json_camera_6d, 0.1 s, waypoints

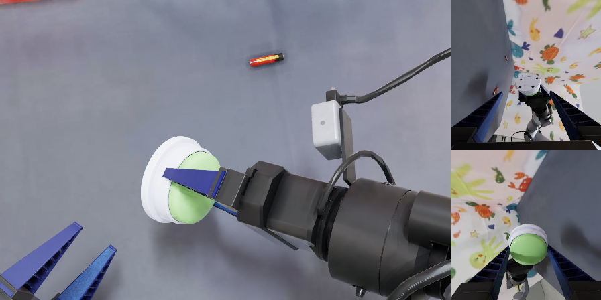R -31 35 587, -81 -27 52, 42 34 84, 77. L -133 92 594, 60 -77 21, -13 -35 -93, 103. Camera 754, -1 -18 -98
{"right": {"position": [-0.031, 0.035, 0.587], "rotation": [0.400, -0.901, 0.165, 0.424, 0.341, 0.839], "gripper": 0.077}, "left": {"position": [-0.133, 0.092, 0.594], "rotation": [-0.790, -0.531, 0.307, -0.128, -0.347, -0.929], "gripper": 0.103}}

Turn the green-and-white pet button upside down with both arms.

{"right": {"position": [-0.031, 0.034, 0.586], "rotation": [0.399, -0.902, 0.168, 0.419, 0.342, 0.841], "gripper": 0.066}, "left": {"position": [-0.117, 0.096, 0.595], "rotation": [-0.747, -0.504, 0.433, -0.284, -0.348, -0.894], "gripper": 0.103}}
